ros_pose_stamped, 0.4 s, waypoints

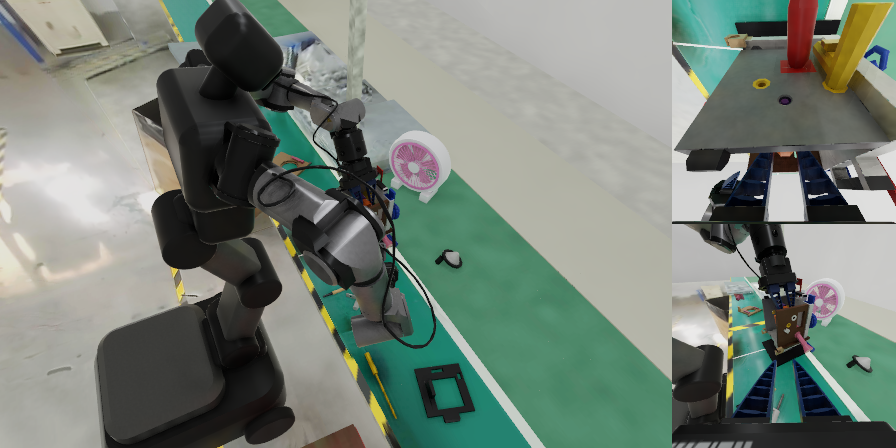R 274 -291 196, 38 86 -34, 92 -39 2, 23. L 368 -101 185, 7 -48 -88, 99 11 2, 27. Camera -130 -892 1081, 31 62 -73, 90 -43 1
right_pose: {position: {x: 0.2737, y: -0.2908, z: 0.1962}, orientation: {x: -0.678, y: -0.456, z: -0.486, w: 0.309}}
right_gripper: {position: 0.0229}
left_pose: {position: {x: 0.3685, y: -0.1005, z: 0.1847}, orientation: {x: 0.647, y: 0.721, z: -0.159, w: 0.191}}
left_gripper: {position: 0.0268}

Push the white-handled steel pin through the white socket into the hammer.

right_pose: {position: {x: 0.2645, y: -0.2996, z: 0.1756}, orientation: {x: -0.771, y: -0.319, z: -0.398, w: 0.381}}
right_gripper: {position: 0.0446}
left_pose: {position: {x: 0.3691, y: -0.1004, z: 0.1842}, orientation: {x: 0.647, y: 0.722, z: -0.159, w: 0.190}}
left_gripper: {position: 0.0000}
